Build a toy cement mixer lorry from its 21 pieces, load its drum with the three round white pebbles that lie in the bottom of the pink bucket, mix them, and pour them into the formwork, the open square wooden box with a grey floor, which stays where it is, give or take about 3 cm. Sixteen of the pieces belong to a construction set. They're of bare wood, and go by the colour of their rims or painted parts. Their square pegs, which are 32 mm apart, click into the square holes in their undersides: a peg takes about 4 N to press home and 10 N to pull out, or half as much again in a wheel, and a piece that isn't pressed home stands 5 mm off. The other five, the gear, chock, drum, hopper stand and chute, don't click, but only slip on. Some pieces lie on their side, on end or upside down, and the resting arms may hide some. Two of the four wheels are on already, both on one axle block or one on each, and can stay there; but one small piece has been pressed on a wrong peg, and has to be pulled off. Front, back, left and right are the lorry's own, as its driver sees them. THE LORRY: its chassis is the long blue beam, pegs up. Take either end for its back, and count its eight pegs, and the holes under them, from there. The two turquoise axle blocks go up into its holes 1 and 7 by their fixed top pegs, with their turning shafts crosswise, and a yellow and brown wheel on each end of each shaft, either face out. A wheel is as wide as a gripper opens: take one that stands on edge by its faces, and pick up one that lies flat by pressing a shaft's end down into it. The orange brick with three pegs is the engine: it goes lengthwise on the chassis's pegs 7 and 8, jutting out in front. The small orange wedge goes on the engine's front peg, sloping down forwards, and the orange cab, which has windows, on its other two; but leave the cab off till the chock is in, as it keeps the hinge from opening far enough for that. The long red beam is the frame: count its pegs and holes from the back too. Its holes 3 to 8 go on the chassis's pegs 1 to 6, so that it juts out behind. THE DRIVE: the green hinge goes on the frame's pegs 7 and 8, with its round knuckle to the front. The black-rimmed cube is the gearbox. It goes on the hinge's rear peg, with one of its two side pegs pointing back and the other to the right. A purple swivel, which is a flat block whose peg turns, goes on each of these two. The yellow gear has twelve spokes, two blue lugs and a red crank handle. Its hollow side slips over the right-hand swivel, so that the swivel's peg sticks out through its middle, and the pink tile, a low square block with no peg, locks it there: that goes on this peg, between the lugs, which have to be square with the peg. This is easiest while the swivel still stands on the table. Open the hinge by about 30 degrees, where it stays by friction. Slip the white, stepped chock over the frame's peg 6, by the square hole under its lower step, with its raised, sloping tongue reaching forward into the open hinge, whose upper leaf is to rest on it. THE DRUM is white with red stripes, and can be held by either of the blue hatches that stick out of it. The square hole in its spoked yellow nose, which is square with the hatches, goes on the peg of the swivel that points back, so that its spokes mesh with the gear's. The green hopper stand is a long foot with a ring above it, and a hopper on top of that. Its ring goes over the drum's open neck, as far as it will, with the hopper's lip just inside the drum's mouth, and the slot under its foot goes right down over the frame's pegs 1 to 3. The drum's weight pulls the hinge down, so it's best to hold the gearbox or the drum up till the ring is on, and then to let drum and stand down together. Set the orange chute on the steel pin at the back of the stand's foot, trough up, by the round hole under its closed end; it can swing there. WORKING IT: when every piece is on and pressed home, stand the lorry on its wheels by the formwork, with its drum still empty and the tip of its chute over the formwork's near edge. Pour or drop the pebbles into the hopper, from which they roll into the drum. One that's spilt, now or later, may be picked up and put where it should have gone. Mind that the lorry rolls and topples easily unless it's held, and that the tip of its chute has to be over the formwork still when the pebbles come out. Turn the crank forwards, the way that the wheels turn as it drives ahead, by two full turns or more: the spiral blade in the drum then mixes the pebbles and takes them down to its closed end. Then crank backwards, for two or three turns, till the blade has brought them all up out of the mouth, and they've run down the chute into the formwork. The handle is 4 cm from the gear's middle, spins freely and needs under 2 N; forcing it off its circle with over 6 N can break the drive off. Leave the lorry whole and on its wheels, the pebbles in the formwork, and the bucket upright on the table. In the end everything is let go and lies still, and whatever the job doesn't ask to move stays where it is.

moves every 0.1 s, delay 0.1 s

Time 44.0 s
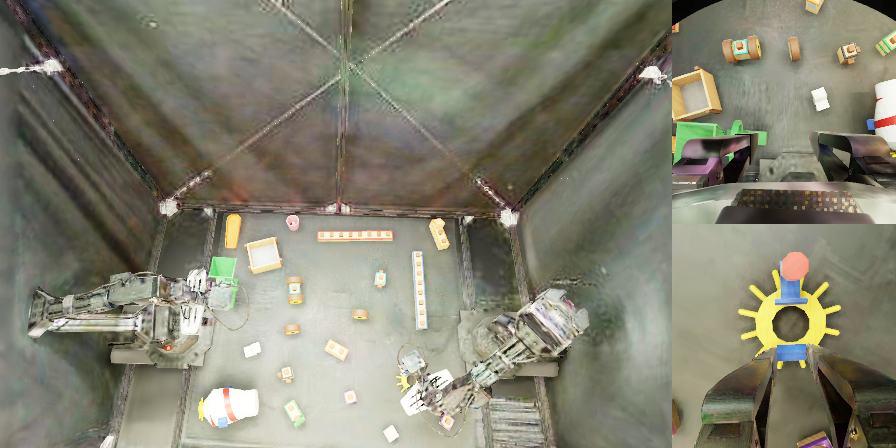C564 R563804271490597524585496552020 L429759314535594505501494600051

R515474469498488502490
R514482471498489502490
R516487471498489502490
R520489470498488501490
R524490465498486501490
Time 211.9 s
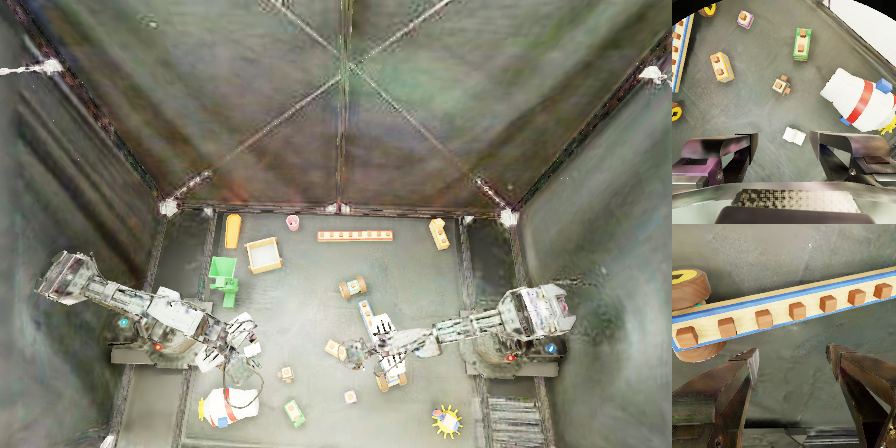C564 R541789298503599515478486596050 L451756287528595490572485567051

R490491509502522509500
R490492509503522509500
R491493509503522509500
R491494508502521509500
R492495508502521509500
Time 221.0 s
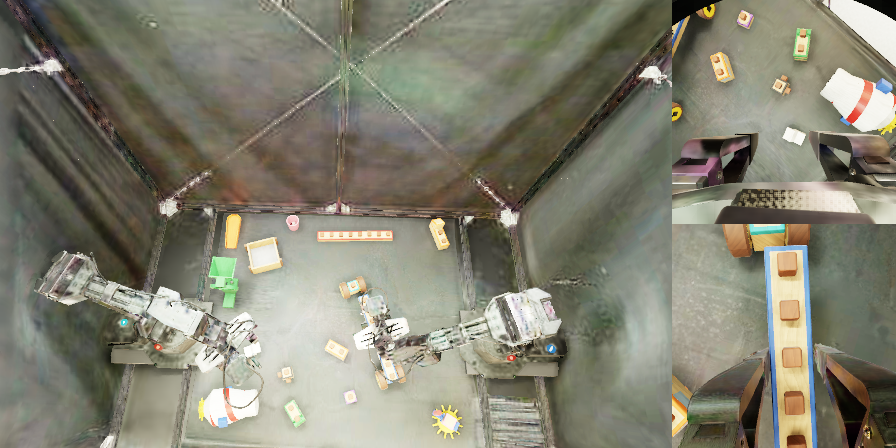C564 R532796317485582555595496532031 L451756287528595490572485567051

R497493507502500503490
R497493507
R498495504
R499495502
R499495501
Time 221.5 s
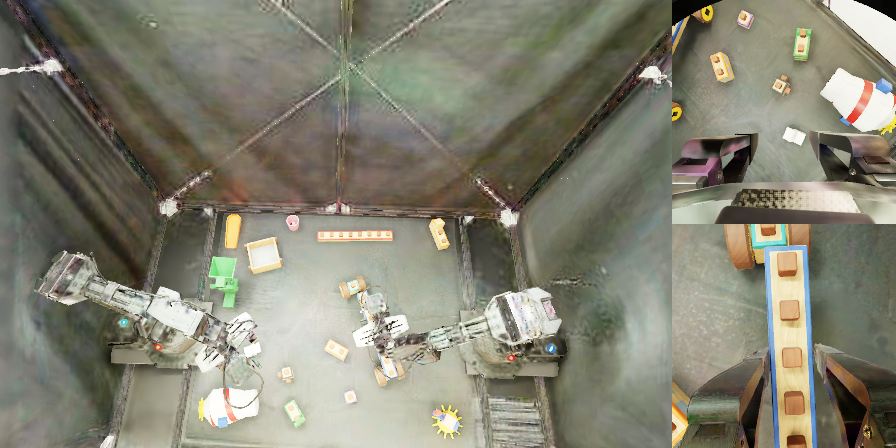C564 R531795319484581556595497532031 L451756287528595490572485567051

R499495501
R499495501
R500496500
R500497500
hold
hold
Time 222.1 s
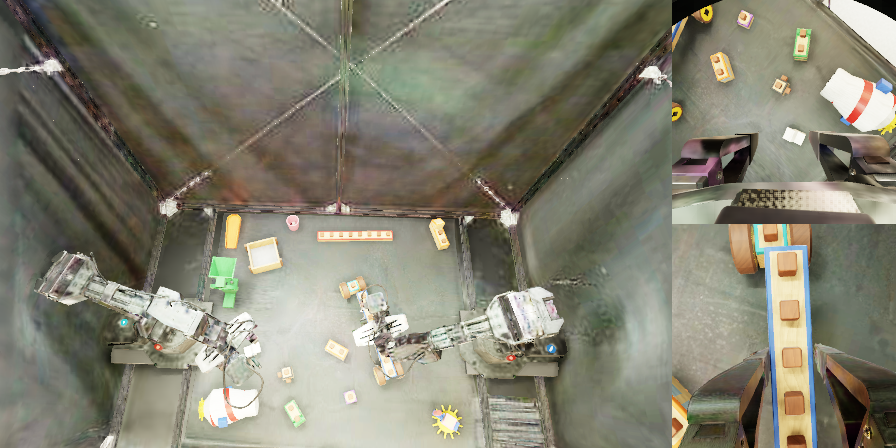C564 R531794319482581556595498532031 L451756287528595490572485567051

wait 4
R495501509
R490501518500498500490
R487501526
R484501528500498500490
R487502517
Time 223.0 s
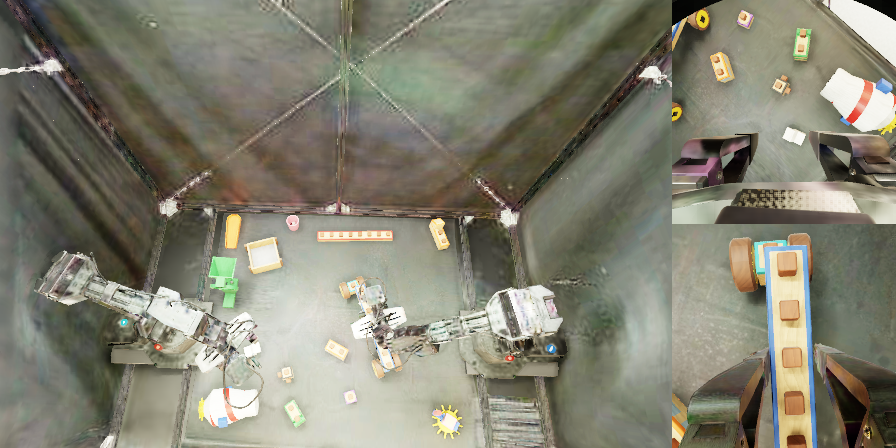C564 R528793326481581556594499533031 L451756287528595490572485567051

R488502515
R488502514500498499490
R487502515
R490502512
R491502509
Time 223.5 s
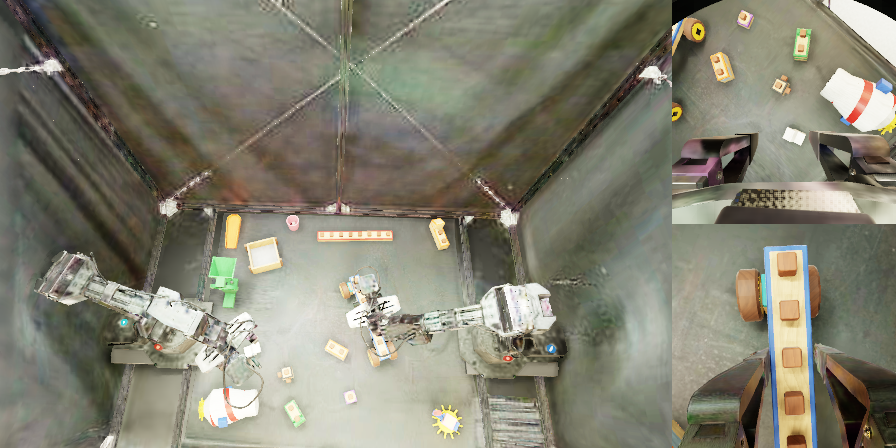C564 R525793332481581555594499534031 L451756287528595490572485567051

R491503508499498500490
R491502508
R491502509
R492502508
R492502508
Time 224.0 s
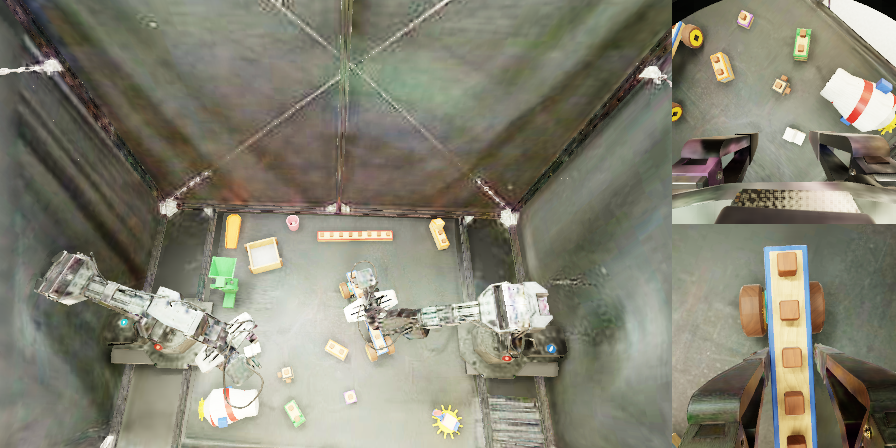C564 R524794335480581555593499536031 L451756287528595490572485567051

R493503507
R494503504
R495502501
R495501501
R496502501
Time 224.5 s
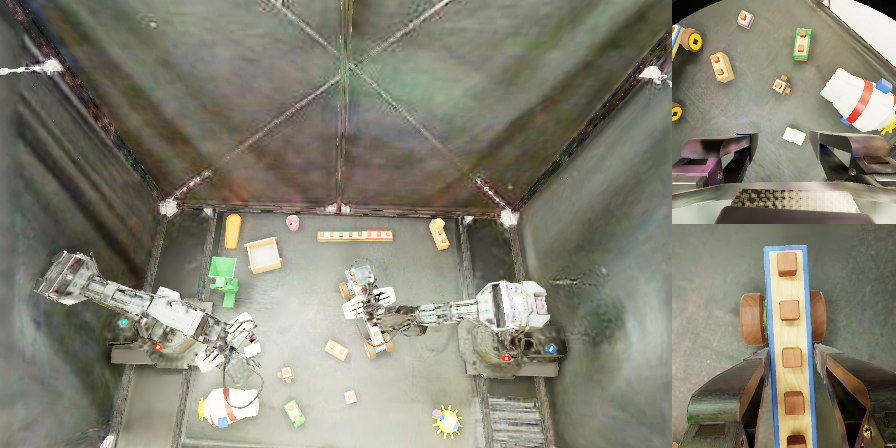C564 R523794337480581554593499536031 L451756287528595490572485567051

R496501500
R498501500
hold
hold
hold
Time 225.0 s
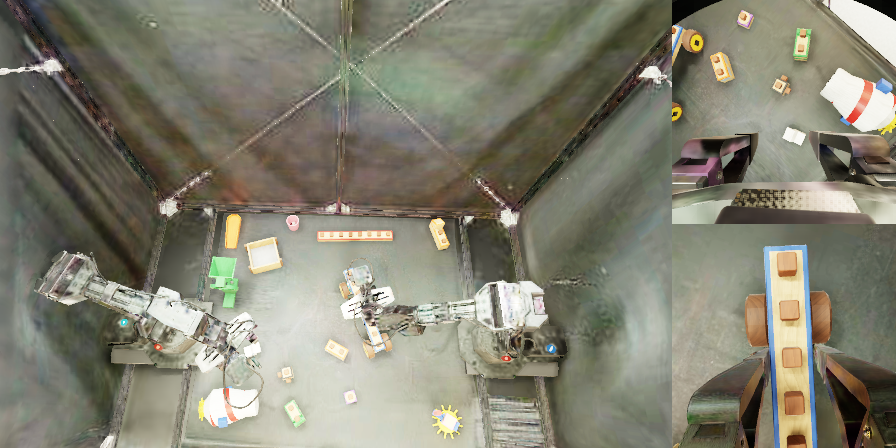C564 R522794337480582554593499536031 L451756287528595490572485567051

hold
hold
hold
R500501502
R501502503500501498490
R500503502
R500502500
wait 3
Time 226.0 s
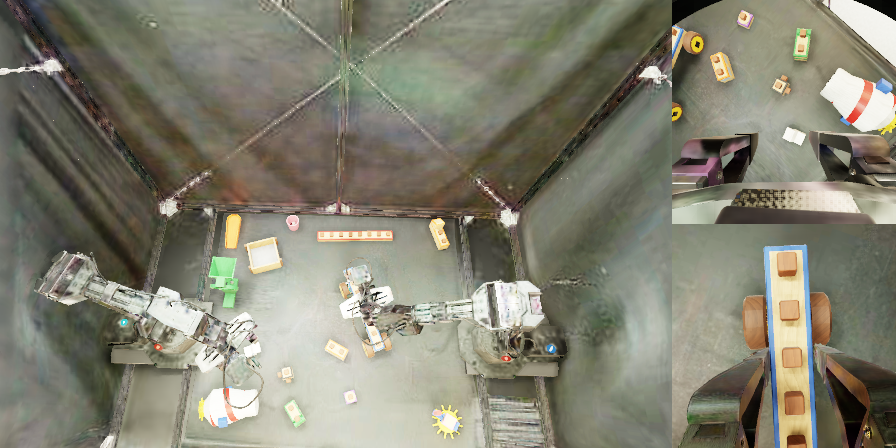C564 R522795338482582554594497535031 L451756287528595490572485567051

hold
R500502499499500500490
R499502499
R500503500498500500490
R500503500497500500490
R501503500
R500503500498500500490
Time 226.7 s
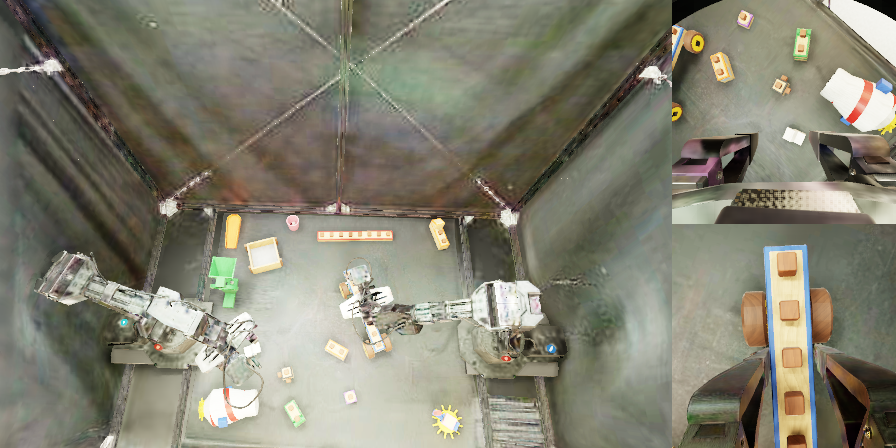C564 R522796337482584552594498535031 L451756287528595490572485567051

R500502501
R501503501
R501502500
hold
hold
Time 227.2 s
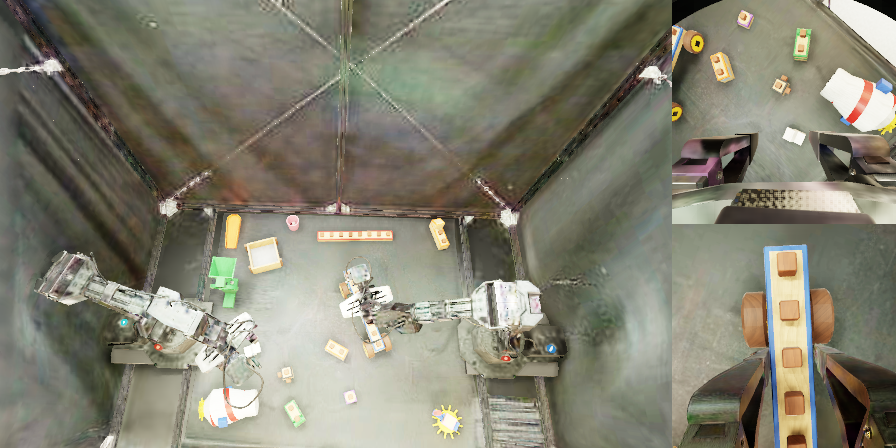C564 R522796337482584551593498536031 L451756287528595490572485567051

hold
hold
hold
hold
R501503501496500498490
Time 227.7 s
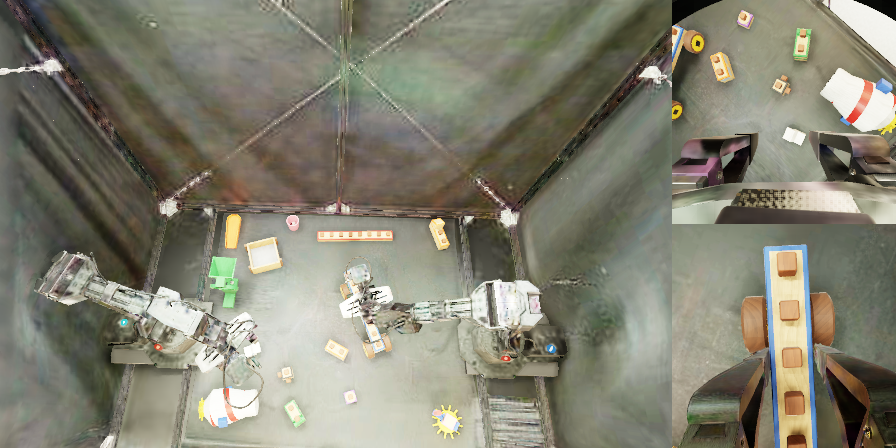C564 R522797337482584551593498535031 L451756287528595490572485567051

R500507500493500497490
R500506501494501498490
R502507499496501499490
R504509496497501498490
R505511494498501497490
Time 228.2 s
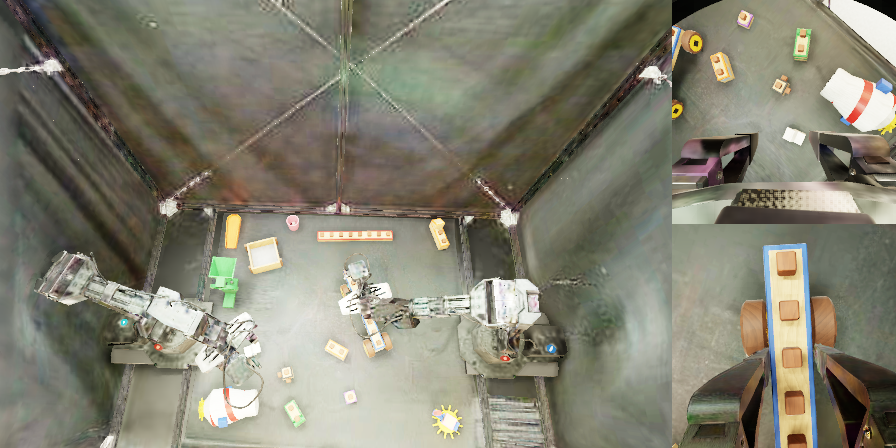C564 R522797338484587546593499536031 L451756287528595490572485567051

R506514494498501497490
R507516494497501496490
R507516493497501496490
R500500500500500500490
hold
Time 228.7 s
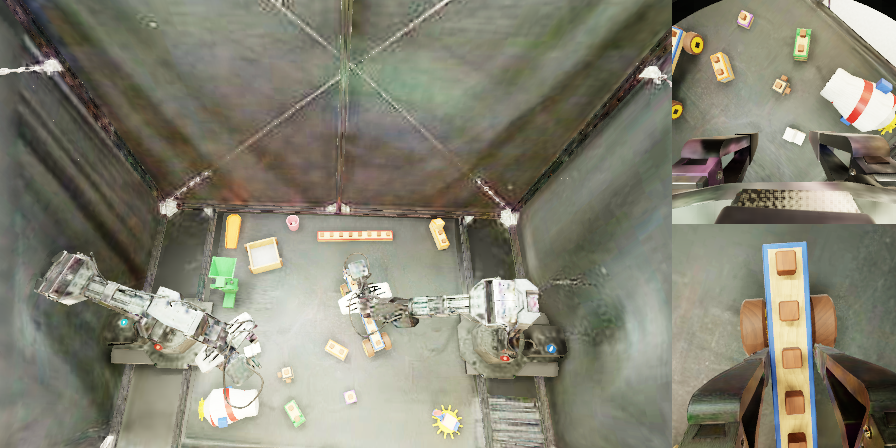C564 R521797338484587546594499535031 L451756287528595490572485567051

R501502499
R501502499
R502501498
R502499498
R503499496
R503499494
R504499492
R505499490
R505499489
R505499489
R505499490
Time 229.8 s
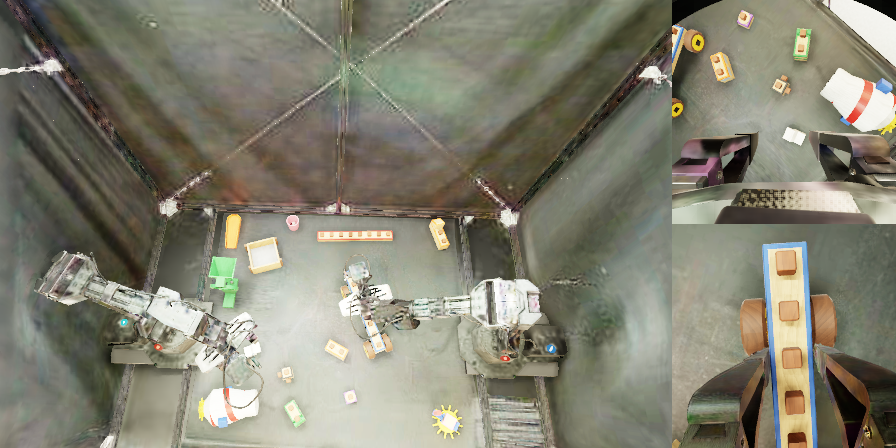C564 R522797336484588546594498535031 L451756287528595490572485567051

R505498489
R504499491
R503499493
R503499496
R503498496
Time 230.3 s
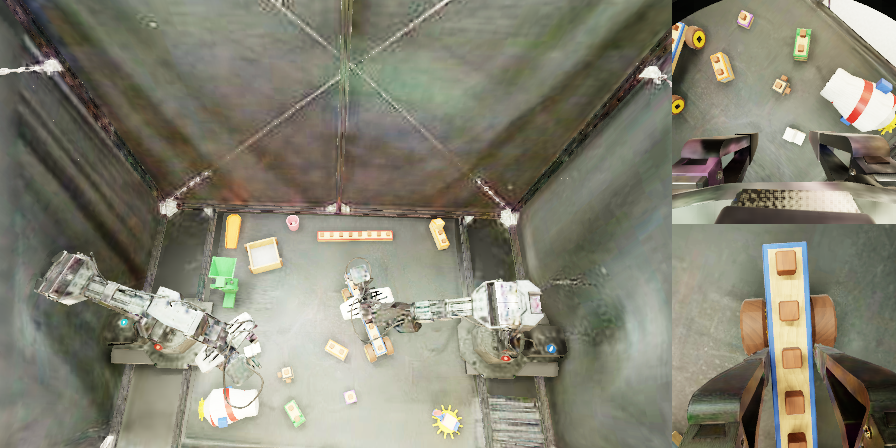C564 R523797335484588546594498535031 L451756287528595490572485567051

R503499496
R502499498
R501499499
hold
hold
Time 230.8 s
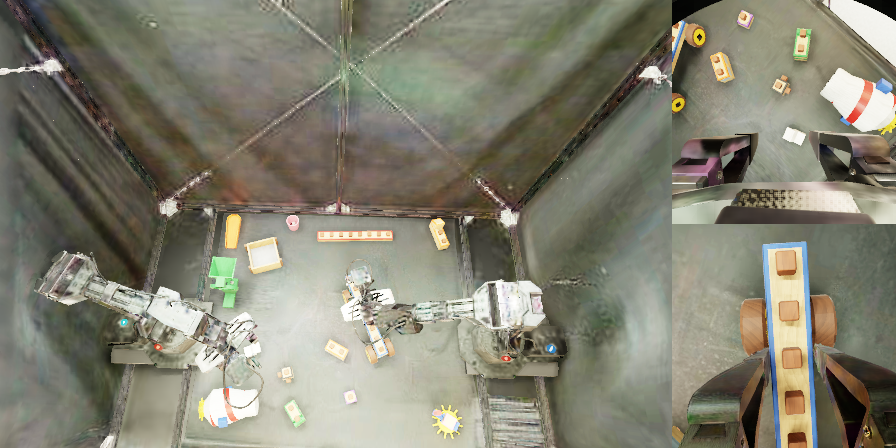C564 R524797333484588546593498536031 L451756287528595490572485567051

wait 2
R501498499
R501497498501501501490
R501497496
R501496495
R501497494502499500490
R500498494
R501497495
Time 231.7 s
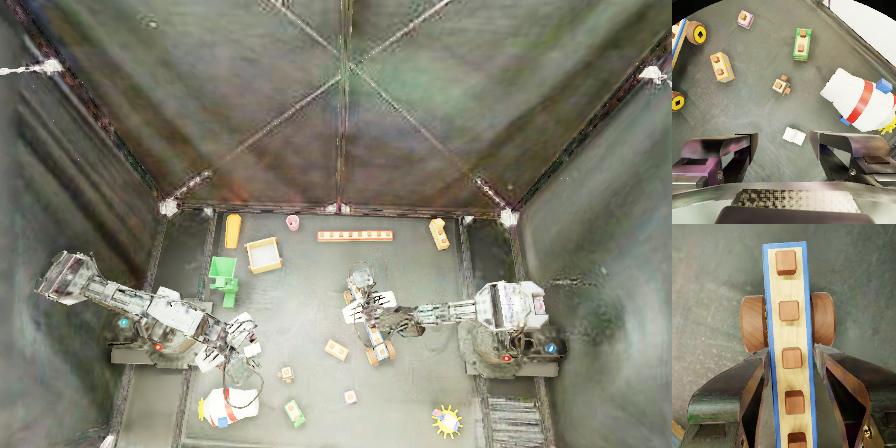C564 R524797332485587547594498534031 L451756287528595490572485567051

R501498495
R501497495
R500497494501499501490
R501498494
R500497495
